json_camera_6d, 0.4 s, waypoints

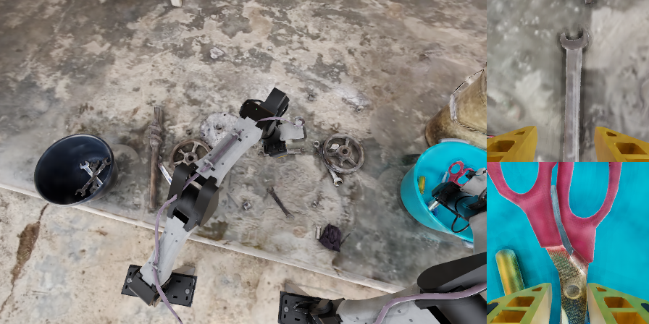R 634 100 705, 38 -11 92, 75 63 -23, 23. L 129 -58 766, 47 26 84, 9 93 -35, 39. Camera 753, 0 -35 -94
{"right": {"position": [0.634, 0.100, 0.705], "rotation": [0.548, -0.772, -0.323, 0.745, 0.626, -0.230], "gripper": 0.023}, "left": {"position": [0.129, -0.058, 0.766], "rotation": [0.877, -0.243, -0.415, 0.095, 0.933, -0.347], "gripper": 0.039}}

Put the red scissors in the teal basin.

{"right": {"position": [0.632, 0.098, 0.705], "rotation": [0.542, -0.775, -0.323, 0.750, 0.620, -0.230], "gripper": 0.000}, "left": {"position": [0.130, -0.046, 0.772], "rotation": [0.884, -0.221, -0.413, 0.066, 0.932, -0.357], "gripper": 0.040}}
